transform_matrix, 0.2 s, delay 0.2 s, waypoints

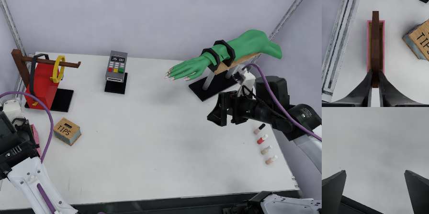R 278 -157 265, 66 36 -66, 33 -93 -18, 88. L 254 455 145, 73 22 -64, 30 -95 1, 10. Camera -118 200 859, 56 -21 -80, -11 -98 18
right matrix: 0.673 0.331 0.662 0.278 0.101 -0.927 0.361 -0.157 0.733 -0.176 -0.657 0.265; gripper: 0.088
left matrix: 0.610 0.301 0.733 0.254 0.201 -0.954 0.224 0.455 0.767 0.010 -0.642 0.145; gripper: 0.010

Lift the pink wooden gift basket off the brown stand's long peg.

right matrix: 0.672 0.331 0.662 0.278 0.101 -0.927 0.361 -0.157 0.734 -0.176 -0.656 0.266
left matrix: 0.609 0.293 0.737 0.254 0.193 -0.956 0.221 0.453 0.770 0.008 -0.638 0.142; gripper: 0.000
